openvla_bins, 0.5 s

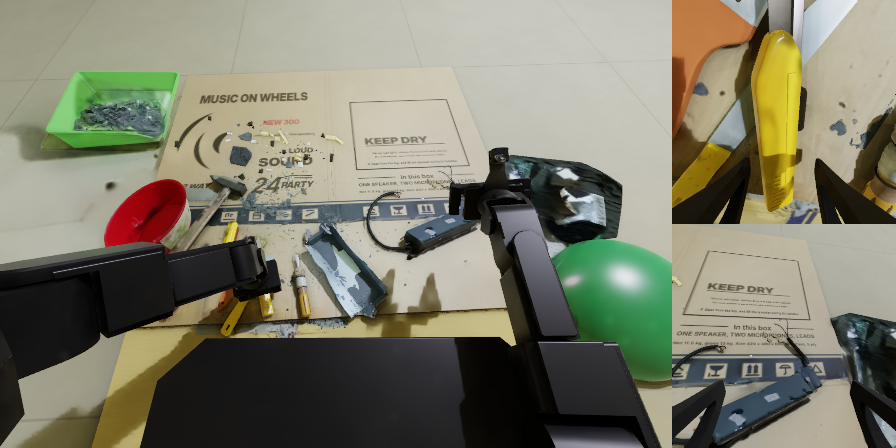R 308 -79 644, 12 -45 88, 98 -6 -16, 99. L -176 167 738, 3 54 84, 96 -25 13, 50. Base. Camera 757, -1 -50 -86

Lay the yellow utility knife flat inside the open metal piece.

128 128 128 128 128 128 253 129 135 129 126 127 128 130 128 128 128
